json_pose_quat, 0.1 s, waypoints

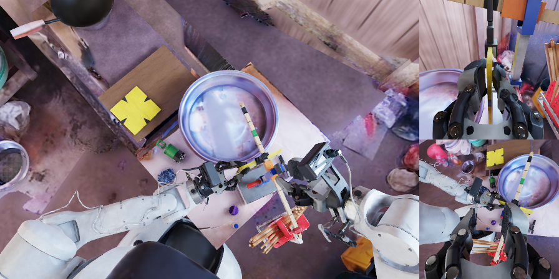R 399 -93 452, 4 83 -56, 94 -22 -27, 39. L 412 -16 211, 82 -55 17, -56 -83 0, 6. Camera 236 -1 1176, 19 12 -97, 51 -86 0
{"right": {"position": [0.399, -0.093, 0.452], "rotation": [0.376, -0.729, -0.498, -0.283], "gripper": 0.039}, "left": {"position": [0.412, -0.016, 0.211], "rotation": [0.224, 0.616, -0.189, 0.731], "gripper": 0.006}}

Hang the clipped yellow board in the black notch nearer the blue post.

{"right": {"rotation": [0.373, -0.730, -0.498, -0.284], "gripper": 0.040}, "left": {"rotation": [0.226, 0.612, -0.187, 0.734], "gripper": 0.030}}
